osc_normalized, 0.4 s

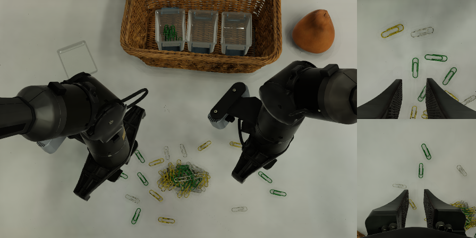R 237 -138 54, -1 -1 -100, -75 67 0, 22. L 223 105 52, 0 0 -100, 85 -53 0, 23. Camera -8 -1 724, 43 0 -91, -2 -100 -1

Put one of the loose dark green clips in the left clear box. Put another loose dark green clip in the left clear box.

[-0.074, -0.042, -0.066, -0.005, 0.002, -0.009, 0.54, 0.001, -0.002, 0.000, -0.007, -0.004, 0.000, 0.53]
